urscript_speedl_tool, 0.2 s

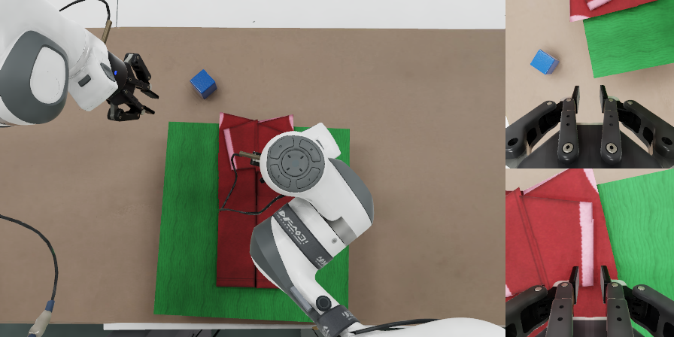R 57 723 99, 3 99 15, 97 1 -24, 26. L -226 667 224, 30 95 -7, -24 0 -97, 32. Camera 863, -1 99 12, 100 1 0

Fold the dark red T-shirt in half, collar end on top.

speedl(in_tool([0.010, 0.001, -0.044, 0.02, -0.01, -0.02]), a=5) # right
rq_move(179) # right
speedl(in_tool([-0.001, 0.000, -0.001, 0.00, 0.00, 0.00]), a=5) # left
rq_move(160) # left
